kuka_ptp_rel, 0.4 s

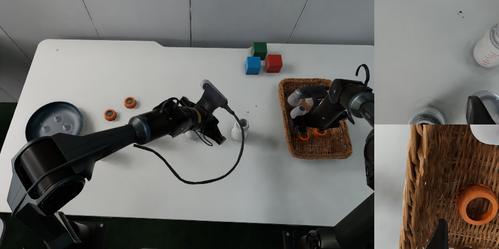R joints -7 109 -67 -1 50 -18, 345 -356 83, 0 0 -100, 17 -98 0, 69. L joints -47 107 -71 1 23 0, 326 -41 165, 38 -43 -82, -75 -66 0, 21. Camera -4 1 858, 41 4 -91, 4 -100 -2

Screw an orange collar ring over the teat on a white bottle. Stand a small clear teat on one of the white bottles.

R: PTP_REL {A1 -0.05, A2 -0.02, A3 0.08, A4 0.04, A5 -0.21, A6 -0.16}
R: GRIP(70.3)
L: PTP_REL {A1 -2.96, A2 6.74, A3 -7.44, A4 0.14, A5 0.74, A6 0.42}
L: GRIP(16.9)
